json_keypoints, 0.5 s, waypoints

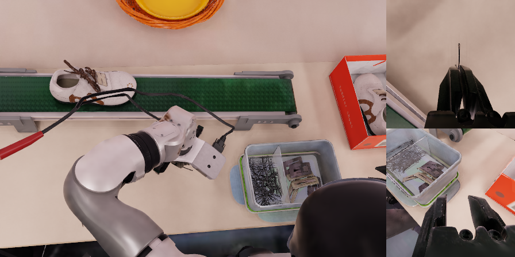R 228 -284 105, 57 58 -58, 71 -71 -2, 26. L 265 117 71, -2 -10 -100, -85 53 -3, 1. Camera -3 195 852, 40 -13 -91, -4 -99 12
{"right": {"points": [160.1, -354.2, 174.3, 211.9, -268.1, 104.9, 244.4, -300.5, 104.2]}, "left": {"points": [267.6, 128.1, 190.5, 256.0, 122.2, 70.8, 273.9, 111.0, 71.5]}}

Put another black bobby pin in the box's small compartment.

{"right": {"points": [160.1, -354.1, 174.3, 212.1, -268.1, 104.8, 244.5, -300.4, 104.1]}, "left": {"points": [269.3, 55.8, 214.3, 249.1, 34.9, 97.4, 266.9, 25.8, 97.7]}}
